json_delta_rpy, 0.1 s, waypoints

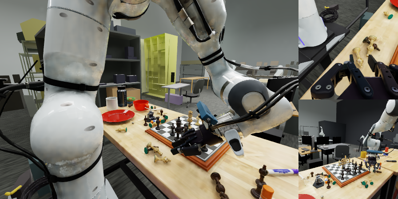R 296 -74 79, -47 69 -55, 83 55 -3, 38. Camera -39 -310 370, 64 73 -25, 75 -66 0

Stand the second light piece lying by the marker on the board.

{"arm": {"position": {"x": 7.7, "y": 0.9, "z": -16.4}, "rotation": {"roll": 0.6, "pitch": -1.0, "yaw": -1.1}}}
